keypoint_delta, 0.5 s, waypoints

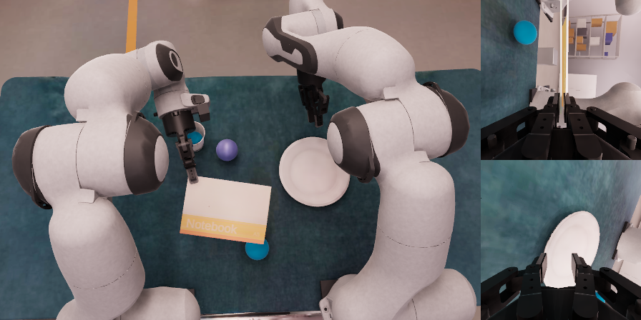R 206 1069 475, 16 72 -67, 33 -68 -65, 32. L -116 973 281, 26 22 -94, 6 -98 -21, 6. Camera 1151, 0 95 31, 100 0 0

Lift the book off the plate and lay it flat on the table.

R507552538489451442458439463 L409526474494507501495496499
